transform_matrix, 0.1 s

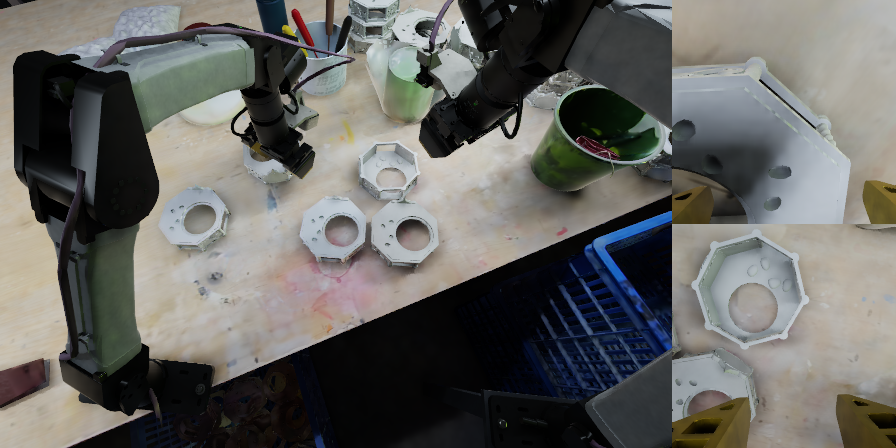R 391 -124 160, 23 18 -96, 64 -77 1, 45. L 416 163 31, -2 0 -100, -50 -87 1, 80. Camera 56 2 554, 40 7 -91, 9 -99 -3
right matrix: 0.736 0.636 0.231 0.391 0.611 -0.771 0.178 -0.124 0.291 0.010 -0.957 0.160; gripper: 0.045
left matrix: 0.865 -0.501 -0.019 0.416 -0.501 -0.865 -0.002 0.163 -0.015 0.011 -1.000 0.031; gripper: 0.080

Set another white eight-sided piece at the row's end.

right matrix: 0.736 0.636 0.232 0.391 0.611 -0.771 0.178 -0.124 0.292 0.011 -0.956 0.160
left matrix: 0.866 -0.499 -0.020 0.416 -0.500 -0.866 -0.002 0.164 -0.017 0.012 -1.000 0.029; gripper: 0.081
